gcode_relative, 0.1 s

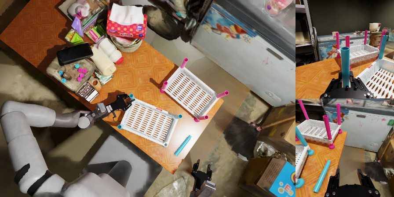R 364 -282 131, 84 19 -50, 22 -97 0, 47. L 414 190 115, 89 -45 0, -45 -89 0, 19. Camera 346 38 1150, 11 8 -99, 60 -80 0

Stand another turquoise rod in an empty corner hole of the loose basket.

T2 G91 G1 X0.0 Y-0.2 Z-1.6 A0.0 B0.0 C0.0 S16.4
